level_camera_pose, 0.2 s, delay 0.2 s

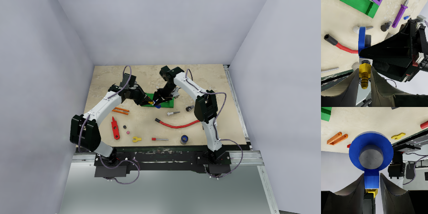R -41 811 475, -47 84 -27, 50 0 -87, 22. L -70 783 468, 57 76 32, 64 -65 41, 18. Camera 966, -1 88 48, 100 1 0
R490703369453584473550500413022 L482696367557576532564435541018

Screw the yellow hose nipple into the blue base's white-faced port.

R489702369451582472551501414009 L483695367555576533581441500005
